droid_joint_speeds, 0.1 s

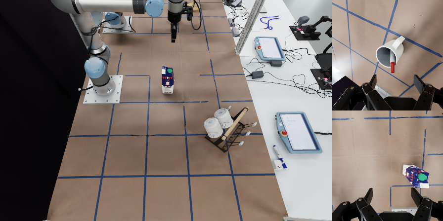R joints 91 -91 92 -90 -90 2, 478 -233 322, -4 -1 -100, -2 -100 1, 88. L joints -85 -112 -89 -94 106 -23, 508 366 161, -44 25 -86, 31 -86 -41, 88. Camera 434 -1122 1008, 0 49 -87, 100 -1 -1

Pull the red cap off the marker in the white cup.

[0.00, 0.00, 0.00, 0.00, 0.00, 0.00, 0.00, 0.00, 0.00, 0.00, 0.00, 0.00, 0.00, 0.01]
